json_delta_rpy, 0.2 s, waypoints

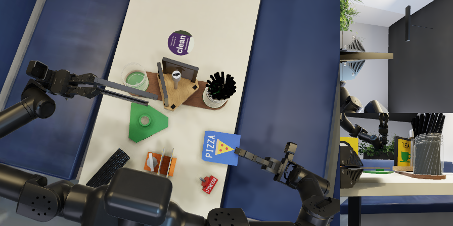R 278 -327 32, 20 98 -1, 2 -1 -100, 4. L 339 195 428, 0 -87 50, -100 1 0, 14. Camera 166 -68 1259, 17 4 -98, 22 -98 -1

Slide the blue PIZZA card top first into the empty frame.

{"right": {"position": {"x": 6.9, "y": 9.8, "z": 42.5}, "rotation": {"roll": 1.6, "pitch": -7.3, "yaw": 0.0}, "grip": 0.00}, "left": {"position": {"x": -0.2, "y": -0.2, "z": -0.2}, "rotation": {"roll": 0.1, "pitch": -0.1, "yaw": 0.1}, "grip": 0.00}}
